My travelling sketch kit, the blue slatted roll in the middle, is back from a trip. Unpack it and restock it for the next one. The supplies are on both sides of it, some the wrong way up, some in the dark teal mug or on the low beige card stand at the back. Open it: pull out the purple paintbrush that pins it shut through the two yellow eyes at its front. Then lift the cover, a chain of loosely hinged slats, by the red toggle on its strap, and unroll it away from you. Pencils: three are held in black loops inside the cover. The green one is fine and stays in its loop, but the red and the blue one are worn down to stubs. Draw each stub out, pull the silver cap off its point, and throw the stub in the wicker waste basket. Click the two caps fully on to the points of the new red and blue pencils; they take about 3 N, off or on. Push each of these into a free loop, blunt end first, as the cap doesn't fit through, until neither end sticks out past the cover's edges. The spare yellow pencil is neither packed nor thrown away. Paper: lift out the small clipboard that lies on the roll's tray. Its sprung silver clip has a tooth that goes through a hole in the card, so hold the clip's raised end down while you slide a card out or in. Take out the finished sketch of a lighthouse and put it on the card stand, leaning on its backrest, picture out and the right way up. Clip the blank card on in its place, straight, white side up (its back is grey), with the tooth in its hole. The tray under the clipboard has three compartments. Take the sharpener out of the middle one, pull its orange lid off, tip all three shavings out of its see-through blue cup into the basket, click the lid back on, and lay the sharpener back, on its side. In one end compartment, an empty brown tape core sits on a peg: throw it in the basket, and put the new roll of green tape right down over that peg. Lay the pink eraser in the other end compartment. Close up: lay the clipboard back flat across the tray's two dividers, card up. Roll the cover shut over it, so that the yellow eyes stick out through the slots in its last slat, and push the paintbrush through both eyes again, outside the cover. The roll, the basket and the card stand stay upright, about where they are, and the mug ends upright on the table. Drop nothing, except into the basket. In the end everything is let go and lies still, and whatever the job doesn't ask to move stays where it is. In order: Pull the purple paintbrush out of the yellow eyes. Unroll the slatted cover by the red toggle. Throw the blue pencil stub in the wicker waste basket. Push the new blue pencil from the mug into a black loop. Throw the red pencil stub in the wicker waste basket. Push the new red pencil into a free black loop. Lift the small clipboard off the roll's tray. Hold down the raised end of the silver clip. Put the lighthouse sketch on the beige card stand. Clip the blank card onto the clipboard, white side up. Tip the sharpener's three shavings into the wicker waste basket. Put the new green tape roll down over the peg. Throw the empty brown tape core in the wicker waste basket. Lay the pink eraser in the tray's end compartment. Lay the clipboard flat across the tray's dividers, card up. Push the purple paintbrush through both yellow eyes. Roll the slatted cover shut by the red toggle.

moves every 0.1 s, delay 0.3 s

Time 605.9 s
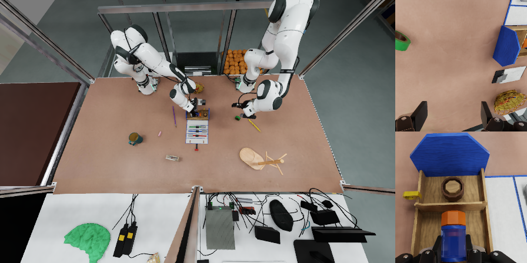C570 R493756386549587498495500400032e401616428 L574714381464581547407464491070e620594448

R497497502 L536523481513497490500
R497497502 L538525481513497490500e496521450
R497497502 L539526481514497490500e498524449
R497498502 L543528482516496489500
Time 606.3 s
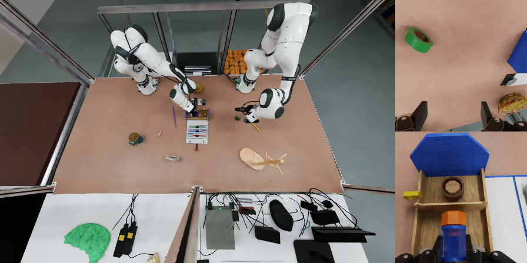C570 R493756386549587498495500400032e401616428 L582721379465577553406469484070e618597439

R497498502 L536524484514497491500
R498499502 L536526483514497490500
R498499501 L537528483514497490500
R499500501 L540529483515497489500
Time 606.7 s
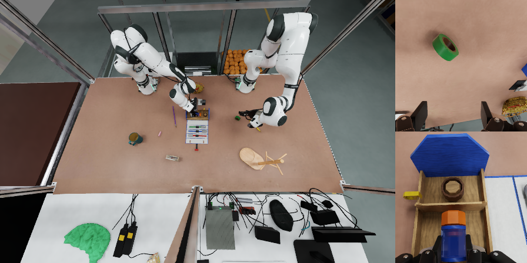C570 R493755386549587497495500400032e401616428 L592727376466573559406476476070e618601428

L537525484514497490500
L537523485513498491500
L534521486512498491500
L531518488511499491500
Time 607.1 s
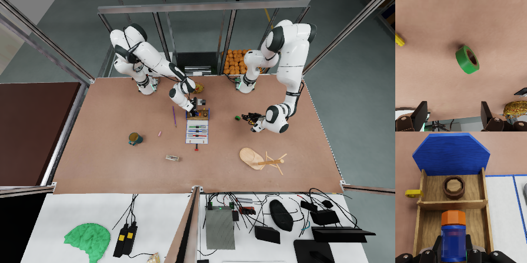C570 R492755386548588497495500400032e400615429 L601735373466567566407484468070e619608417

L529516489510500491500
L526514490509500492500
L524512491508501492500
L522510492507501493500
